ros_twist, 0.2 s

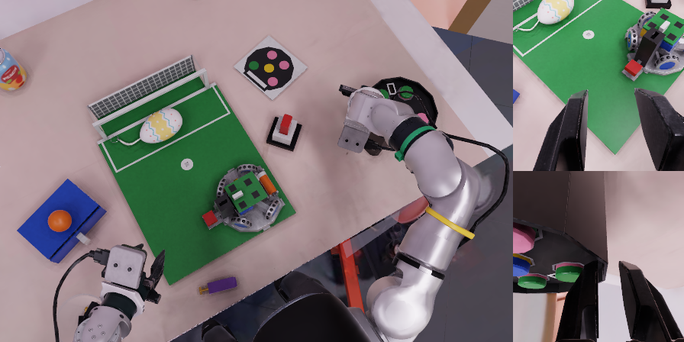R 346 -372 95, 36 -43 -83, 78 63 0, 16. L 278 127 164, 56 -59 -58, -72 -69 1, 34. Camera 93 36 915, 27 -17 -95, -52 -85 0

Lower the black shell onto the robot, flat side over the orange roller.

right_twist: {linear: {x: 0.000, y: 0.000, z: 0.000}, angular: {x: 0.00, y: 0.00, z: 0.00}}
right_gripper: {position: 0.017}
left_twist: {linear: {x: 0.000, y: 0.000, z: 0.000}, angular: {x: 0.00, y: 0.00, z: 0.00}}
left_gripper: {position: 0.033}
